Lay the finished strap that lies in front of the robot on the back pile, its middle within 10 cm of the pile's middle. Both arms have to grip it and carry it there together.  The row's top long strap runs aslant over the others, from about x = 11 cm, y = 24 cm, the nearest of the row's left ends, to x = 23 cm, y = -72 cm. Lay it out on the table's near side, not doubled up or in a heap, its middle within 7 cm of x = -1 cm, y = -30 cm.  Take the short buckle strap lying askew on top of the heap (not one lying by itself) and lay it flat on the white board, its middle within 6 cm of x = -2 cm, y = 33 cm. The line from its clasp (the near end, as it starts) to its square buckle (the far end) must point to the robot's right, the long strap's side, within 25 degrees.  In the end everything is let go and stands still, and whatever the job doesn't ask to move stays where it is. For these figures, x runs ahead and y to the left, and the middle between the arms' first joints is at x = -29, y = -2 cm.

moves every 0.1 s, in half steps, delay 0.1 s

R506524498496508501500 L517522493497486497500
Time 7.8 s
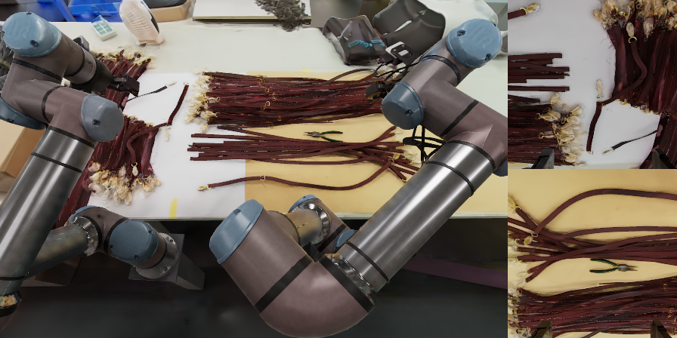C560 R588641386503589545400500506088 L401643396503589546400500505088

R513548496493514504500 L534546488494474493500
R524588491488526508491 L562586476490450488491
R534620488484536511491 L586618466487432485491
R542648486481546512485 L606644458484416482485
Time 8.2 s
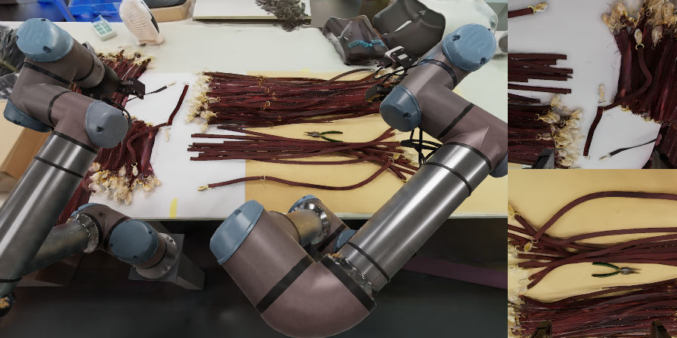C560 R590648385504591542401499513088 L406649394500590543400504491088

R545668483477552513485 L620662454481406478485
R549680481475556514485 L627674450479398477483
R549686481475556516487 L633680448479394477487
R550688479475558516486 L634686446479392477484
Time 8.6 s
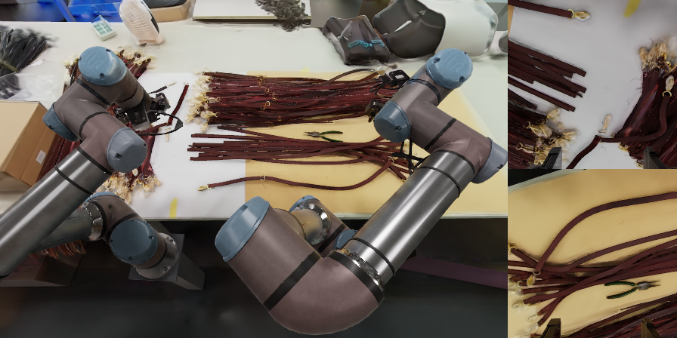C560 R595668383507594532406495535073 L420669389494594534412511453072

R550690479475558516487 L636688445479392477487
R550690479475558516486 L638688445479390477484
R550690479474558516487 L637688443479392477487
R550690479473558514486 L637686443476392476485
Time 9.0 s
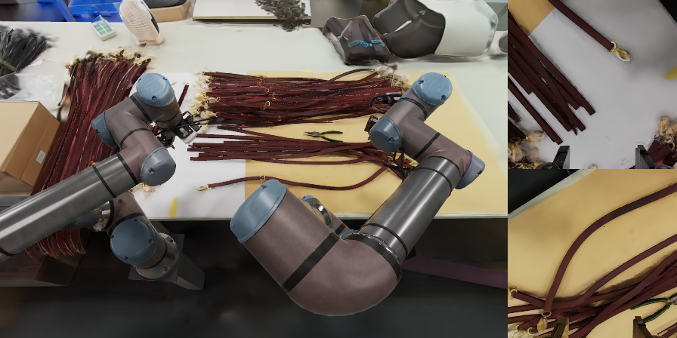C560 R602690381507598521418494556060 L437691383491597521443512419059

R550690479473558514487 L637686443476392476487
R548686478475556514487 L634680446477394478486
R546680478475556514488 L630674447479398477489
R538658480479548513490 L614652454482410480489
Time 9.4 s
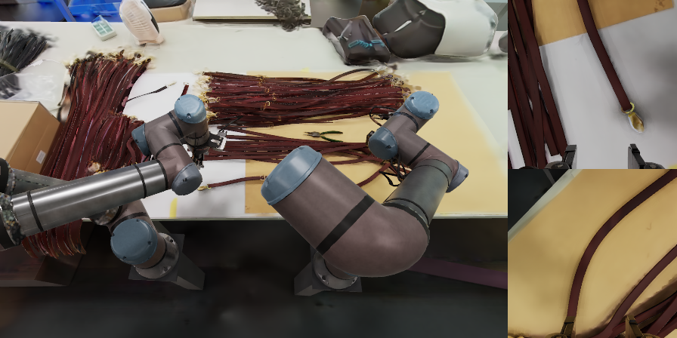C560 R608713379504600508434497575047 L453713376494600508485507401047

R533636484483542511491 L598632458485422484491
R523594487488530508500 L567592472488446489494
R514560492491520505500 L542560481491466492500
R509534495495510504500 L522534489494482495500
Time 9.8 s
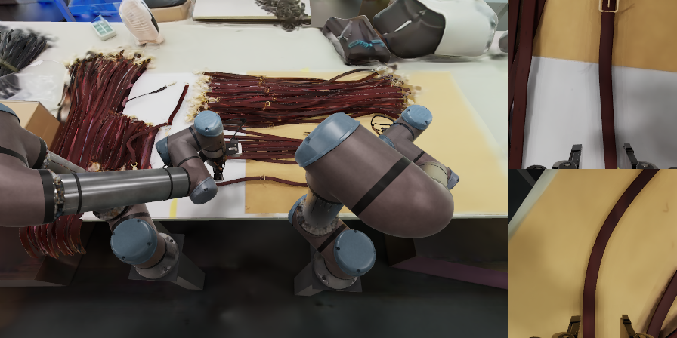C560 R611728378501600501447499585038 L464728372499600501515501401038

R503518497496506501500 L511516495498492499500
R501508498 L505508496
R502504499 L501504498
hold
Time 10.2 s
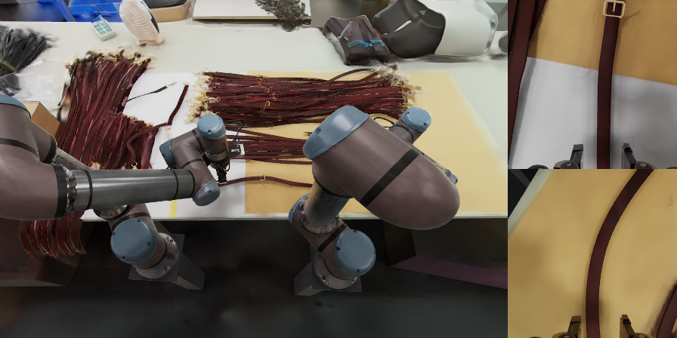C560 R612730377500600499449500586038 L466730371500600500519500402038

hold
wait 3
R503520497502496499500 L500522500
R506544492502494499500 L501544498
R505558488502492499500 L501558496
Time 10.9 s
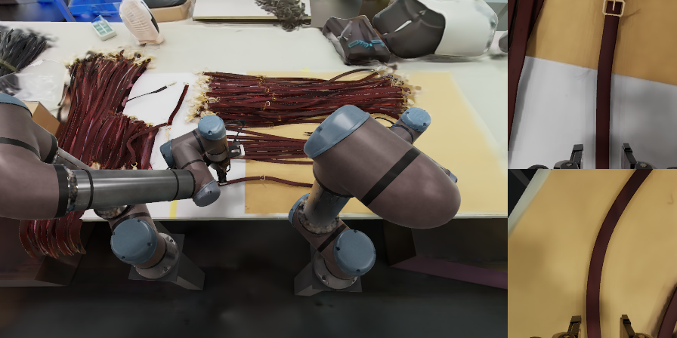C560 R612731377501600500448501586038 L466731371500600500519500402038

R504566486501492502500 L501564496
R503562489 L501560496
R502556491 L501552498
R500540494500498500462 L501538498500498500462
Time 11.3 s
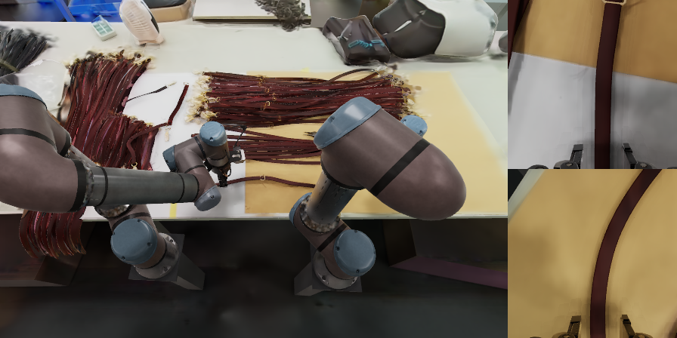C560 R613738376500600500446500584038 L466739371500600500519500402038

R499528496500500500462 L500526500500498500462
R499518496500500500462 L500516500500498500462
R499510496 L500508500
R497508497498500501474 L500504500500500500473
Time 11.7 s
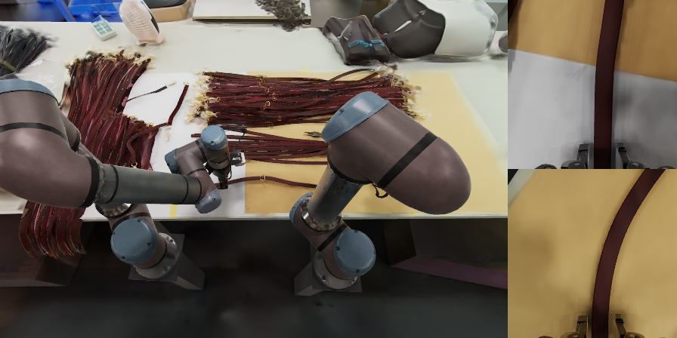C560 R613741376501600500446500584015 L466742370500600500519500402015

R497504497498500501485 L500502500500500500485
R497504497498500501486 L500502500500500500485
R497504497498500501486 L500502500500500500485
R497502497501502502486
R497502497
R497502497
R497502497
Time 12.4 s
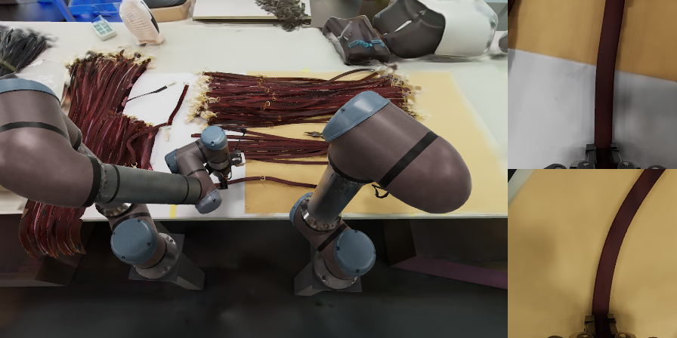C560 R613742376500600500446500584013 L466742370500600500519500402015

R497502497
R499502496
R499502496
R498478501 L501476504
R499456502 L500454506
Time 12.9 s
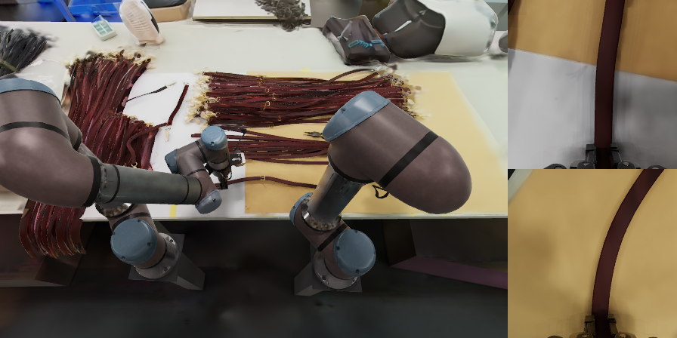C560 R613742376500600501446500584014 L466742370500600500519500402015

R498416509 L501414512
R501384516 L503382518
R501366537 L503364539
R502356556 L504356557
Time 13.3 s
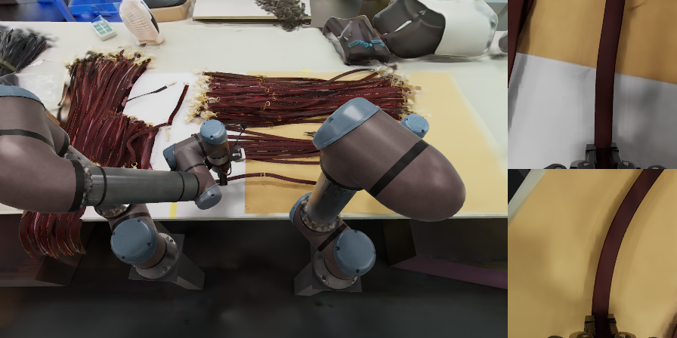C560 R613732377500600500446500584014 L466732372500600500519500402015

R504374591 L506372605499502498490
R506392619500504500490 L507390644499504498490
R507424650500506500490 L509422685499506498490
R509452671498508501490 L511450712500508500490
